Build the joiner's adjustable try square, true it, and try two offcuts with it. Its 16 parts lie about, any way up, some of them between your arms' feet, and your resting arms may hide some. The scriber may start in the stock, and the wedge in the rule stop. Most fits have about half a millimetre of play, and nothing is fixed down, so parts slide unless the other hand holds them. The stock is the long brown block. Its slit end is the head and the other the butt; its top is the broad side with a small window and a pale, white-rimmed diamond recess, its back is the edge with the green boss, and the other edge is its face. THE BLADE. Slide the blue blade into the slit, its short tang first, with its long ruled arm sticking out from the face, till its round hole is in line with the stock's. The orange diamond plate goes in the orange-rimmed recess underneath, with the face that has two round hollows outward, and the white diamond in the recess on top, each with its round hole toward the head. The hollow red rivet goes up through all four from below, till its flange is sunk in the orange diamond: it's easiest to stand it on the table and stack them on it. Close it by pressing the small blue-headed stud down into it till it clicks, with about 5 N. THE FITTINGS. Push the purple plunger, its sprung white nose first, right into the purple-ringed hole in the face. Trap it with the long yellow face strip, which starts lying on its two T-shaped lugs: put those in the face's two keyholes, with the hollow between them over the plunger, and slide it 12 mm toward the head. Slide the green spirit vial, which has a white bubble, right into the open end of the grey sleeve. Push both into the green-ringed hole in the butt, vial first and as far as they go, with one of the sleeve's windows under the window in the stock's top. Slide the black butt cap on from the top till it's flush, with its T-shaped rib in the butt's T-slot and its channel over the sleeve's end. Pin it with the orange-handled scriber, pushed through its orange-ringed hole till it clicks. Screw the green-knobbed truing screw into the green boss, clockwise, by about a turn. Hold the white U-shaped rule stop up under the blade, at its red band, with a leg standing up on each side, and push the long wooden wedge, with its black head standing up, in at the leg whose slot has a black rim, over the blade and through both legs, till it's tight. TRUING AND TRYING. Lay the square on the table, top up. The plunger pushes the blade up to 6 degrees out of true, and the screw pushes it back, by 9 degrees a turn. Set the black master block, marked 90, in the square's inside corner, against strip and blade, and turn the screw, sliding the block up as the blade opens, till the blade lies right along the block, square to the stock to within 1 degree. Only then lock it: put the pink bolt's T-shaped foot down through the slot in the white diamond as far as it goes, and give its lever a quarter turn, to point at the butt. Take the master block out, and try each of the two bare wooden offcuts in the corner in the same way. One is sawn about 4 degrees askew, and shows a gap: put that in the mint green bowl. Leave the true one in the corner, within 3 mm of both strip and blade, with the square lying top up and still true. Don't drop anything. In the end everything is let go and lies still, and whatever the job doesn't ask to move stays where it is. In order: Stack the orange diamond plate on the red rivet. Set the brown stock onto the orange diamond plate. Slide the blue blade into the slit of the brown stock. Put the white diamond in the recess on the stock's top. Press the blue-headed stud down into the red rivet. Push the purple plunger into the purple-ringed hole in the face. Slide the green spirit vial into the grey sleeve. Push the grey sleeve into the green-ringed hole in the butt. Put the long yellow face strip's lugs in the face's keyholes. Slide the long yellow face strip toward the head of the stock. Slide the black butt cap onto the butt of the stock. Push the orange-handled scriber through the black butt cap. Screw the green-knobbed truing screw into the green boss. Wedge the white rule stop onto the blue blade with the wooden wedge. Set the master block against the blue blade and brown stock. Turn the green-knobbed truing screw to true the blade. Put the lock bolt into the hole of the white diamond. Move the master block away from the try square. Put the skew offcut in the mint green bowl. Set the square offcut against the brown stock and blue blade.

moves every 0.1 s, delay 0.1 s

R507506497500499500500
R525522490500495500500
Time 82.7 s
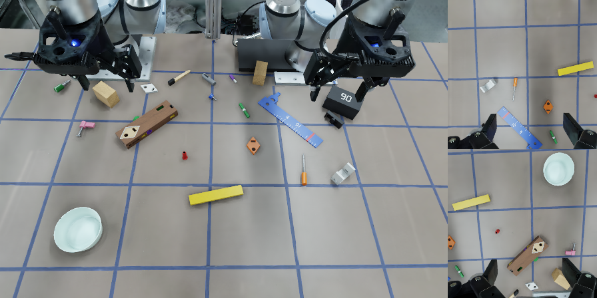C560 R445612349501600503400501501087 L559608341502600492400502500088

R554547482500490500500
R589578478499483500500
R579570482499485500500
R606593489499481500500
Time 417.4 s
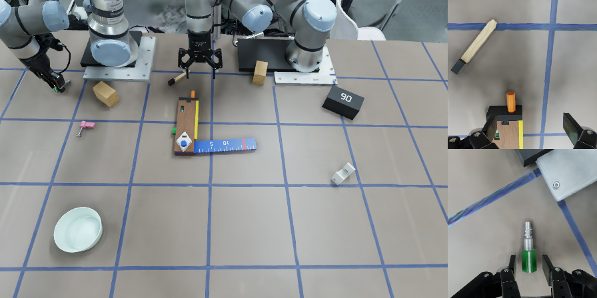C560 R355698427502600506589501455039 L486683426501597474600499501087

hold
hold
hold
R500500499500499500460
R500500499500499500460
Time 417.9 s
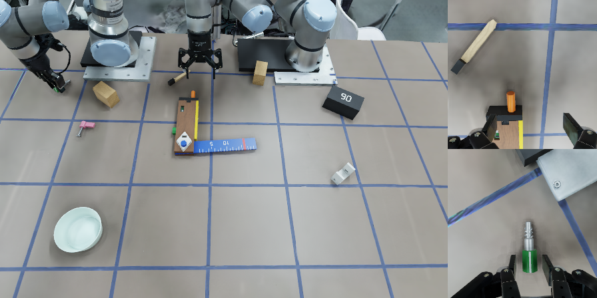C560 R355698427502600506589501455039 L486683426501597474600499501087

R500500499500499500460
hold
R500500500500500500475
R500500500500500500480
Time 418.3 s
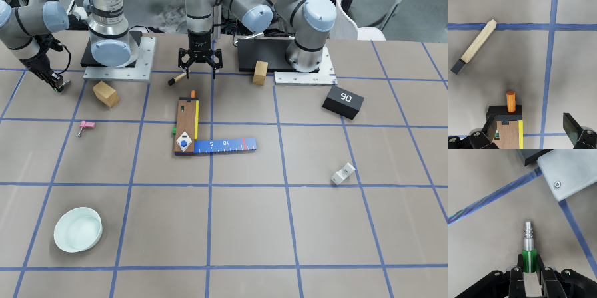C560 R355698427502600506589501455019 L486683426501597474600499501087

R500500500499500500480
R500500500499500500480
hold
hold
hold
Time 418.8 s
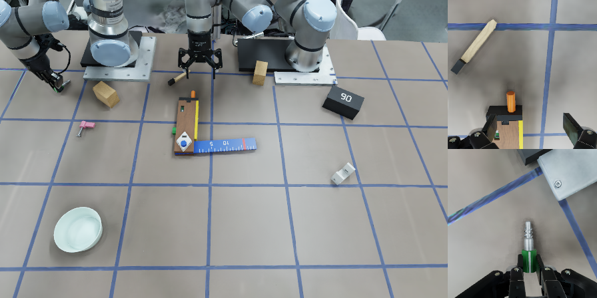C560 R355698427502600506589500455019 L486683426501597474600499501087

hold
R500480500
R500460500
R500441500
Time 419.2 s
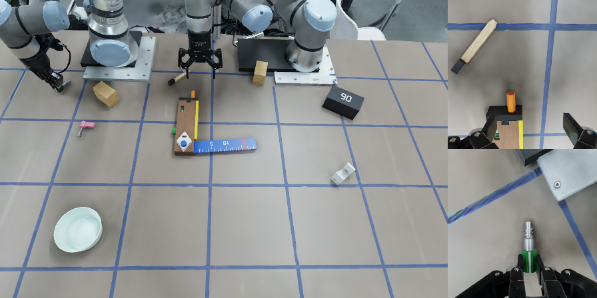C560 R356696427503600506589500455019 L486683426501597474600499501087

R499428500
R500441500
R500458500
R501475500
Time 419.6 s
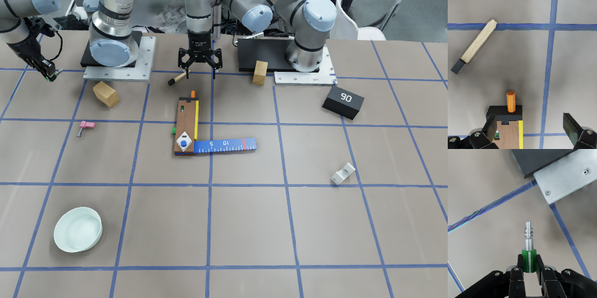C560 R355681427503600505589500455019 L486683426501597474600499501087

R500487500
R500493500
R499496500
R499498500
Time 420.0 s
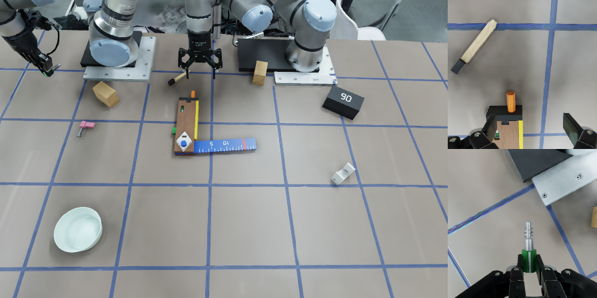C560 R356678427503600505589500455019 L486683426501597474600499501087

hold
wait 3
L499502498501498501500
L499507494504492505500
L498514487508482510500
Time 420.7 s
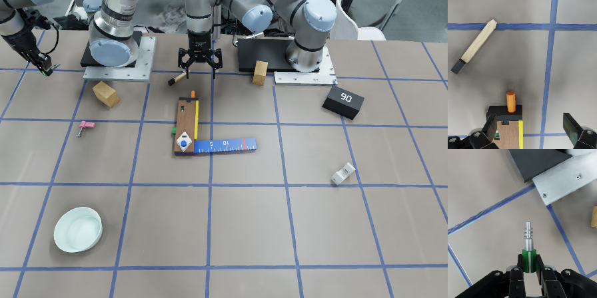C560 R355678427502600506589500455019 L486683426501597475600499502087

L496521479514471516500
L495527470519460521500
L494528461524450526500
L494526451528442530500
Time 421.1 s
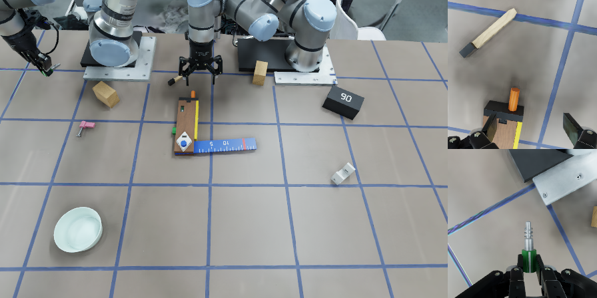C560 R355678427502600506589500455019 L486687422494599484597509523087

L495521442530437533500
L497513435532434535500
L501505429533434536500
L506497427532437536500
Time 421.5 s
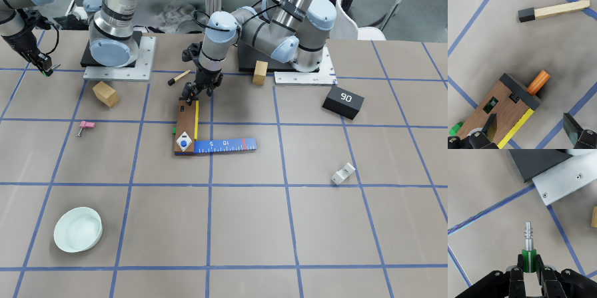C560 R355678427502600506589500455019 L484693407468595501562520576087

L511490428530443534500
L515485434527450531500
L516484444522460527500
L514486458517471520500
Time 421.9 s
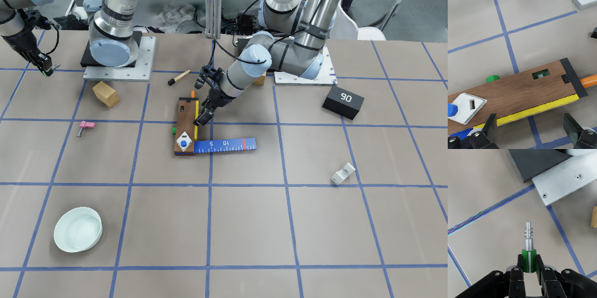C560 R355678427503600506589500455019 L485692392445584503521510597087

L510490472511481513500
L506494484506489508500
L503497492503494504500
L502499496501497502500
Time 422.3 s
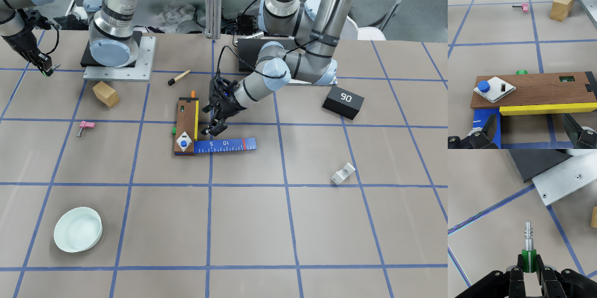C560 R355678427503600506589500455019 L488689383434575500500500600087

hold
hold
hold
hold
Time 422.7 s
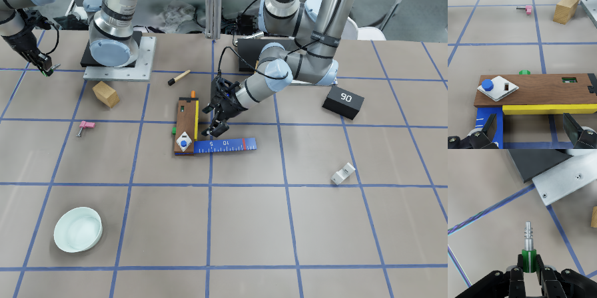C560 R355678427503600506589500455019 L488689383433574499499500600087

hold
hold
L500503501500501500468
L500506501500501500468
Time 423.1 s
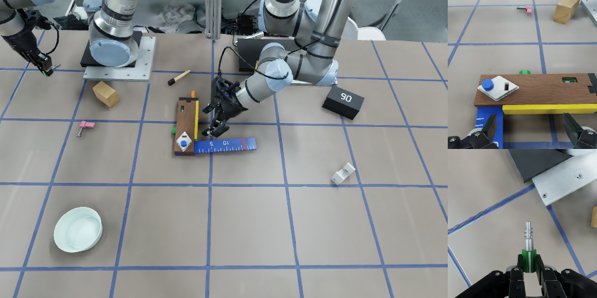C560 R355678427503600506589500455019 L488689383433574499499500600087

L500509501500501500468
L500510501
L500508501500500500485
L500508501
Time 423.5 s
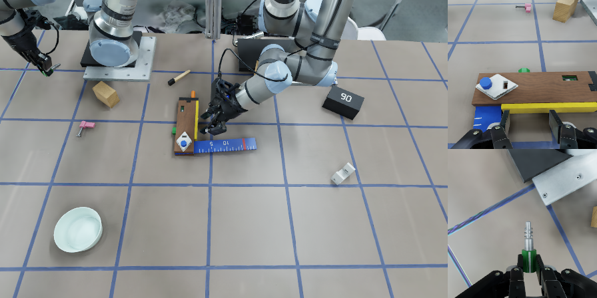C560 R355678427502600506589500455019 L488691383433574500500500600056

L500508500
L500508500
L500508500
L499507500
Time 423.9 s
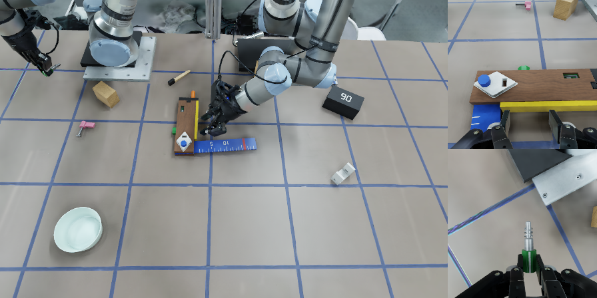C560 R355678427502600506589500455019 L488692383433574500500500600056

L499507500
L499506501
L498505501
L497505501
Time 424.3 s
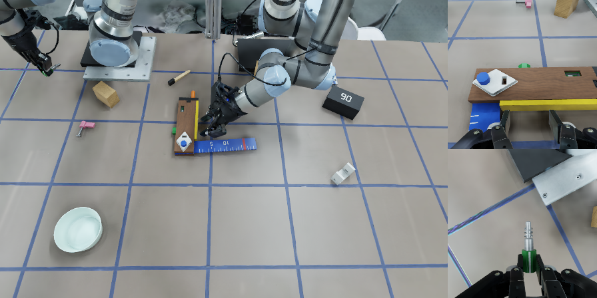C560 R355678427502600506589500455019 L488694383433574500499500600056

L497504501
L497504500
L497503500
L497503499
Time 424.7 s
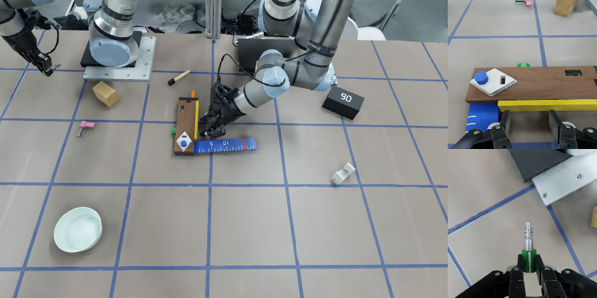C560 R355678427502600506589500455019 L488695384433574500499500600056

L497502499
L496503499
L496503499
L496503499
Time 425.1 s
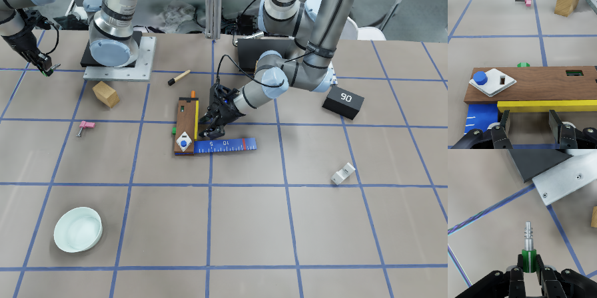C560 R355678427502600506589500455019 L487696383433574500499500600056

L496503500
L497502500
L497502500
L498501499
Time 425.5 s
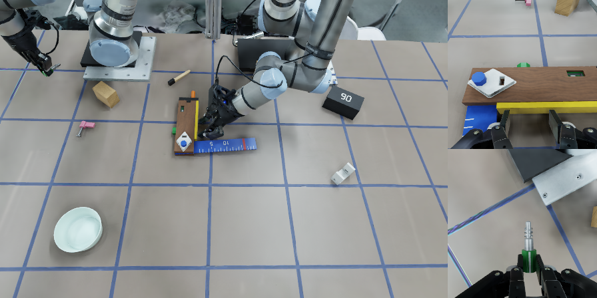C560 R355678427502600506589500455019 L486697384433574500499500600056

hold
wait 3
R501500499
R502500495500502501490
R503501490499504501490
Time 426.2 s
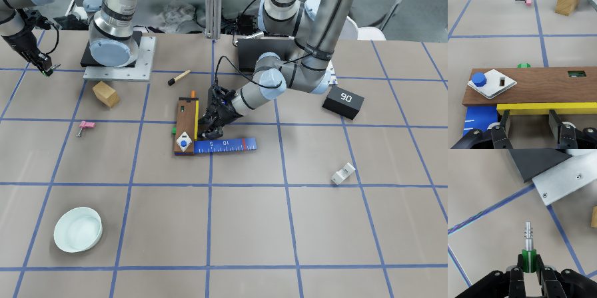C560 R355678427502600506589500455019 L486697383433574500500500600056

R505501483499506502490
R508502477498509503490
R511502470497511504490
R515502464495513505490
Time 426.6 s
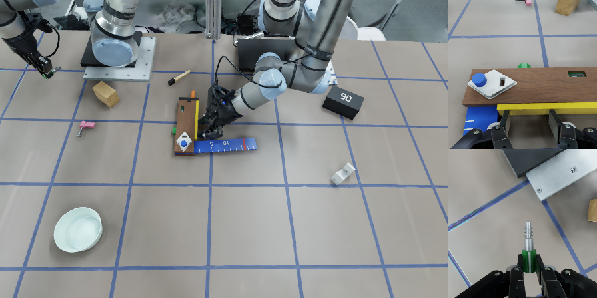C560 R356678423501600505587501451019 L486697383433574500500500600056

R519502459494515505490
R524502455493516504490
R529502452492518504490
R535502450491519503490
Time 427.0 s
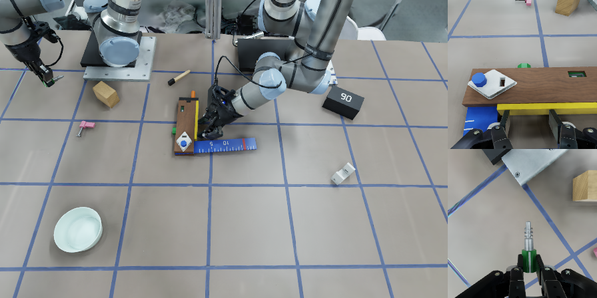C560 R361679412496600499580502439019 L486697383433574500500500600056

R540502449490519502490
R545502449489520500490
R549501450489520499490
R553501453489520498490
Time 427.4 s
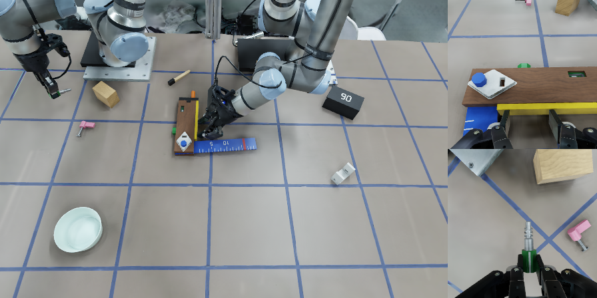C560 R369679401494600493570499429019 L486697383433574500500500600056

R556500456489519496490
R557500460489518495490
R558499464490517494490
R556499469491516494490
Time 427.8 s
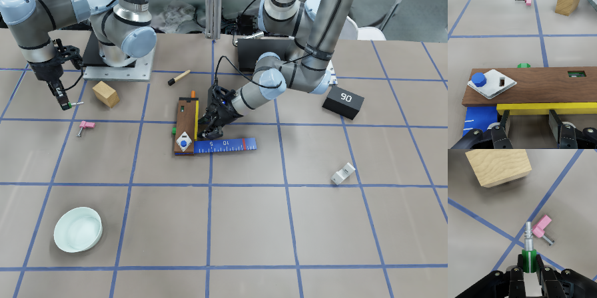C560 R383679389495598483556489418019 L486697383433574500500500600056

R553499473492515494490
R549499478493513494490
R543499483494511494490
R535500487495508495490
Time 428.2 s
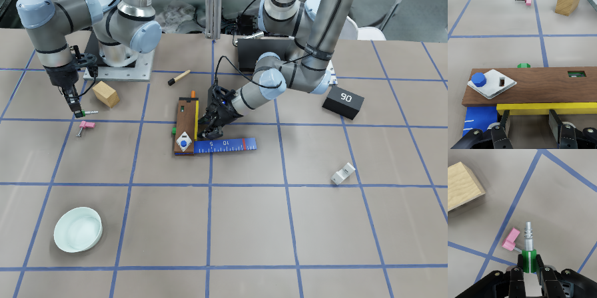C560 R394678383497597478546482413019 L486697383433574500500500600056

R526500491497506496490
R517500495498504497490
R510501497
R505501499
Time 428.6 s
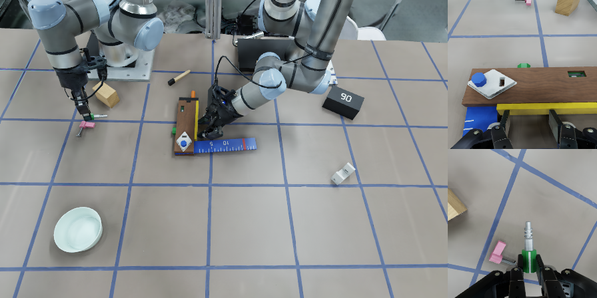C560 R401678380499597474540477411019 L486697383433574500500500600056

R503501500
hold
hold
R503502499
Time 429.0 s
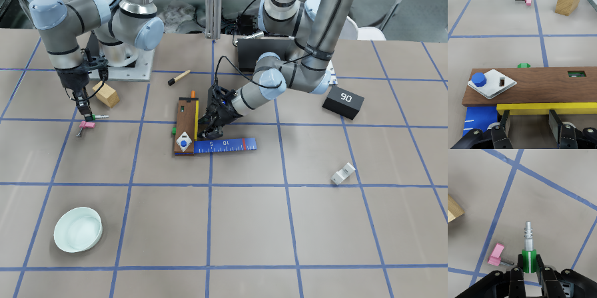C560 R402678380499597474539476411019 L486697383433574500500500600056

R510506497499502498490
R521512493498505497490
R535519490496508494490
R550525489495511491490
R563530490494513489490
